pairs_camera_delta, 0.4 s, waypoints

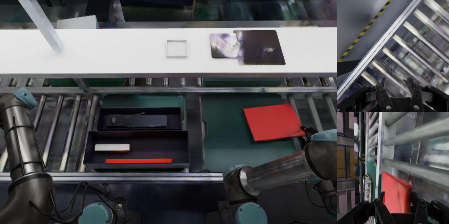R 710 110 1162, -15 -53 83, 10 83 55, 62. L -661 82 965, 2 45 89, -64 -68 36, 54. Camera 1153, -2 -45 -89

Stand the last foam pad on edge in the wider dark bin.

R: position x=+2 y=-3 z=-23 rotation rx=+10.6 ry=-1.3 rz=+0.8 grip=-48
